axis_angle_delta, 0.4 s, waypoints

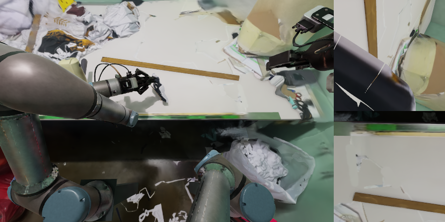R 378 -361 433, 48 0 -88, 0 100 1, 87. L 530 47 172, 41 -87 -25, 45 -5 89, 10. Camera 77 -1 771, 42 -3 -91, -2 -100 2

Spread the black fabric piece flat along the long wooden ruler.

right position: 0.0 0.0 0.0; gripper: 8.8
left position: -3.1 8.3 -2.7; rotation: -1.00 -0.02 -0.08 4.8; gripper: 0.0
